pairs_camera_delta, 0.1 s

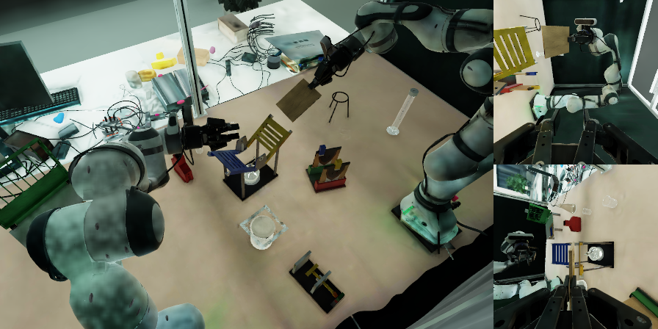R 256 -306 1209, -73 66 17, 42 23 88, 5. L -36 -109 1015, 98 -15 11, 0 -60 -80, 40. Camera 1154, 0 -60 -80

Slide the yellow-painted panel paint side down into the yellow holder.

R: position x=-3 y=+8 z=+7 rotation rx=+1.0 ry=+0.8 rz=-0.5 grip=-5 | L: position x=+0 y=+0 z=+0 grip=-1
